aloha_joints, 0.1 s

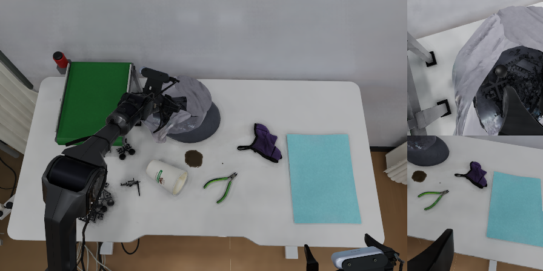R joints 2 -1 -25 4 70 -9, 90 -286 355, 75 9 -66, 16 -99 5, 125. L joints -17 127 -93 -1 23 1, 524 123 198, 51 -19 -84, -33 -95 2, 27. Camera 43 -4 1116, 37 0 -93, 0 -100 -1
[-0.289, 2.222, -1.616, -0.009, 0.405, 0.010, 0.22, 0.030, -0.017, -0.432, 0.078, 1.215, -0.152, 1.00]

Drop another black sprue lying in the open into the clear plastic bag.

[-0.290, 2.214, -1.615, -0.003, 0.409, 0.004, 0.22, 0.030, -0.017, -0.432, 0.078, 1.215, -0.152, 1.00]
